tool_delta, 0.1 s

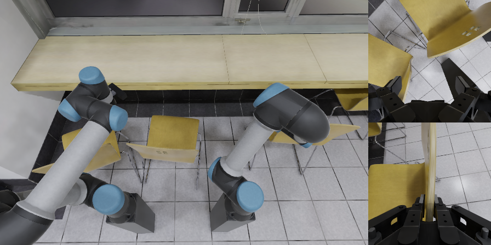R 705 1018 639, 59 81 4, -11 13 -99, 12. L -329 774 519, 0 100 2, 76 2 -65, 85. Camera 1090, 0 84 54, 100 1 0

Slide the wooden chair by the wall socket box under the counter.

R502491503500500500488
